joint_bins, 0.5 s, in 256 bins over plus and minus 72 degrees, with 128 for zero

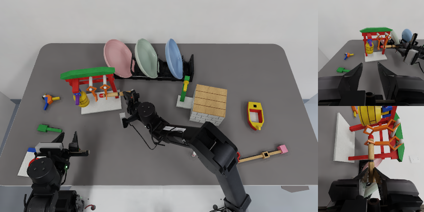R joints 46 124 71 44 6 -81, 431 126 126, 76 62 -19, 24 0 97, 17. L joints 0 13 22 -28 1 -1, 228 301 190, 94 1 -34, 1 -100 0, 39. Camera -3 -9 880, 45 -1 -89, 0 -100 1

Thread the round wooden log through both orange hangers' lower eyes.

130 130 133 125 129 127 0 128 128 128 128 128 128 118
